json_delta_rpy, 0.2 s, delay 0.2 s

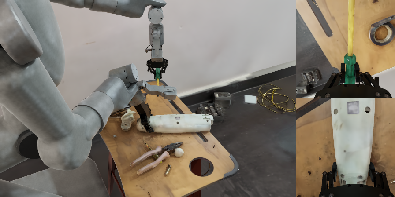R 397 37 32, 37 -1 -93, -40 -90 -16, 59. L 525 234 90, -4 -19 -98, -90 43 -5, 16. Camera 44 -714 795, 33 72 -62, 91 -42 0

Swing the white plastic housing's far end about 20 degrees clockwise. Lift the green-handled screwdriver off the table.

{"right": {"position": {"x": -0.2, "y": 2.0, "z": -0.4}, "rotation": {"roll": 0.2, "pitch": 0.1, "yaw": -0.1}, "grip": 1.00}, "left": {"position": {"x": -3.5, "y": -6.9, "z": 12.2}, "rotation": {"roll": -4.1, "pitch": 3.3, "yaw": 6.4}, "grip": 0.00}}
